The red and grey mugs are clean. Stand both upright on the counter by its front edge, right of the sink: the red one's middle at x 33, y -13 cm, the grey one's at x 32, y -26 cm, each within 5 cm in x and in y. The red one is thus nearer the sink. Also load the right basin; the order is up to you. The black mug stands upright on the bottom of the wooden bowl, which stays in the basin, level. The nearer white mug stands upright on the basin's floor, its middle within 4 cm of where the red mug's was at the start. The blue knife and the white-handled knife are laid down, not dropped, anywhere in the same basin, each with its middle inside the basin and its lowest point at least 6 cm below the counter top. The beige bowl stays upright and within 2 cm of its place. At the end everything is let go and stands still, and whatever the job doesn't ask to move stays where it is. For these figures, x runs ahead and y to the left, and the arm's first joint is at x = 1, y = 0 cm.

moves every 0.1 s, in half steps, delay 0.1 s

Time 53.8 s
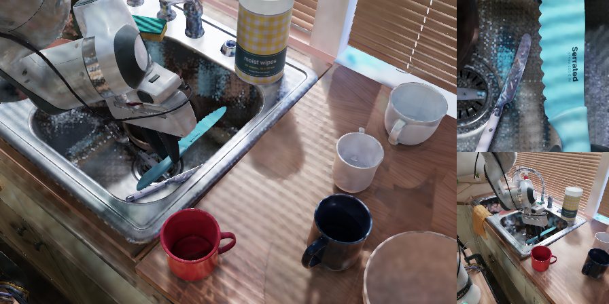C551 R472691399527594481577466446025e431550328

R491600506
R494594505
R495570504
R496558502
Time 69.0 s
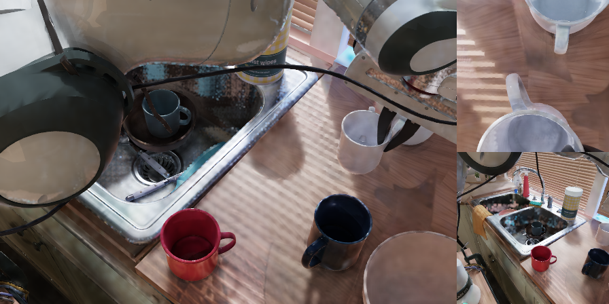C551 R563649374492599506582510443006e460562320

R504502501
R503502502
R503500502
R505500503
R505500503
R505500503
R505500503
R495474507500498500494
R489448509
R463442518500492500494
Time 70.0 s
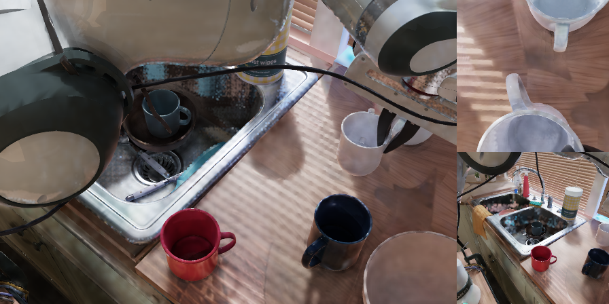C551 R563649373492600506582510443006e459562320

R435446525499490502494
R412470531499486504494
R396494529498486506494
R388512526498484506494
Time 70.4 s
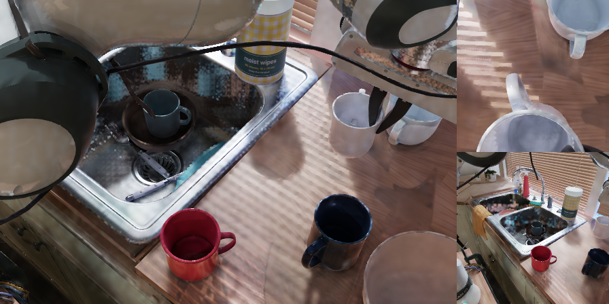C551 R556642378493600506584509447006e455558320

R391520523499486504494
R395520523500486503494
R398518523502486501494
R398516523500484500494
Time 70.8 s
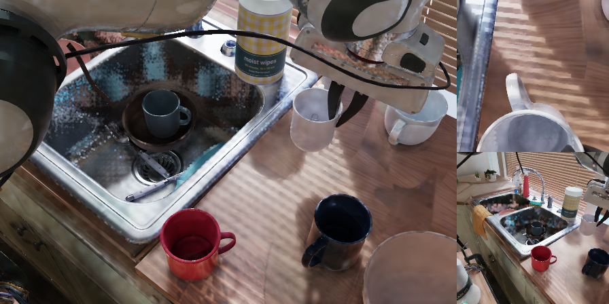C551 R542645383489599505588512453006e448553319

R399516524500484500494
R399516524500484500494
R401516525502486501494
R402514524502486501494
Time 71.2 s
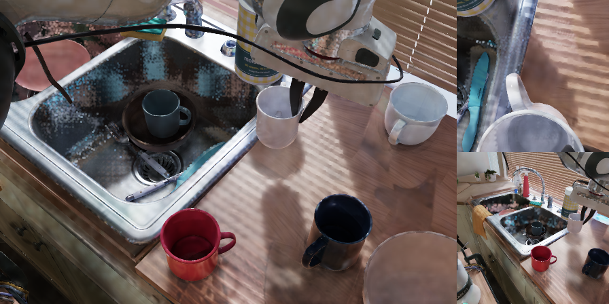C551 R528647388488599503591513460006e441550317

R402514524502486501494
R402514524502486501494
R403514526502486501494
R403512526502486501494
